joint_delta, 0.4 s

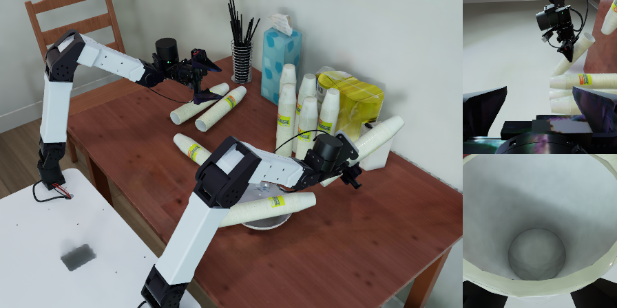R joints -3 123 86 20 -8 21, 621 -289 170, 94 13 -31, 1 91 40, 49. L joints -13 107 71 40 60 -92, 448 63 294, 33 -94 3, 4 -2 -100, 85. Camera -237 -854 988, 48 60 -64, 78 -62 0

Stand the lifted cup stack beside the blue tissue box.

R529442507409462634479 L473640598771508400501
